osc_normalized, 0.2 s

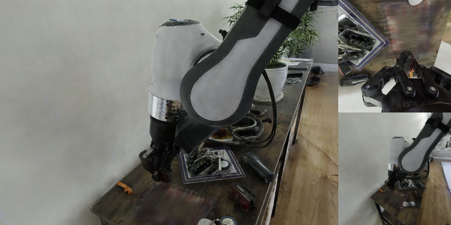R 655 103 71, 18 5 -98, 9 99 7, 34. Camera 379 434 431, 53 -73 -42, -83 -56 -7

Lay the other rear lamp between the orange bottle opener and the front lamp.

[0.064, -0.038, 0.000, 0.000, 0.005, -0.049, 1.00]
